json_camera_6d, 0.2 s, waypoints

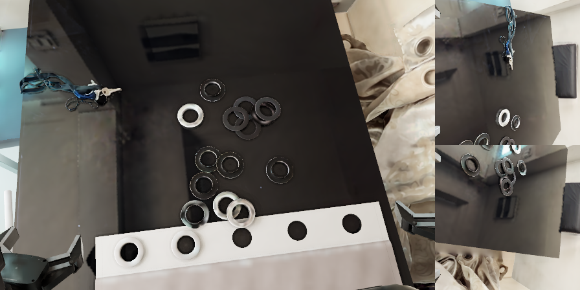R 366 82 657, -31 -48 82, 92 -35 15, 107. L -290 148 627, 10 -57 81, 99 12 -5, 107. Camera 843, 0 -33 -94
{"right": {"position": [0.366, 0.082, 0.657], "rotation": [-0.220, -0.804, -0.552, 0.924, -0.353, 0.147], "gripper": 0.107}, "left": {"position": [-0.290, 0.148, 0.627], "rotation": [0.068, -0.812, -0.580, 0.992, 0.116, -0.045], "gripper": 0.107}}

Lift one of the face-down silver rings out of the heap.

{"right": {"position": [0.360, 0.081, 0.659], "rotation": [-0.220, -0.804, -0.552, 0.924, -0.353, 0.147], "gripper": 0.107}, "left": {"position": [-0.290, 0.148, 0.627], "rotation": [0.068, -0.812, -0.580, 0.992, 0.116, -0.045], "gripper": 0.107}}
